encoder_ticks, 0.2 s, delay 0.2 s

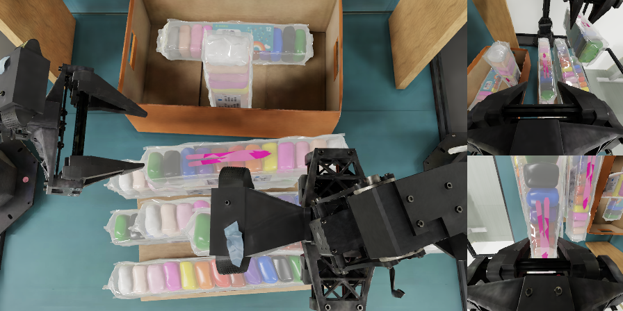R joints 19 5 -20 -3 103 18, -115 -105 312, 4 6 -100, 100 0 4, 39. L joints 1 -35 43 -1 18 -1, 3 112 296, 0 -90 -43, -100 -2 4, 64. Camera -157 -17 795, 27 1 -96, 1 -100 -1
2264,2110,1815,2012,3214,2254,39,2054,1645,2537,2035,2254,2032,64

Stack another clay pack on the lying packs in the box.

2210,2029,1912,1989,3222,2243,0,2055,1728,2411,2044,2394,2019,64
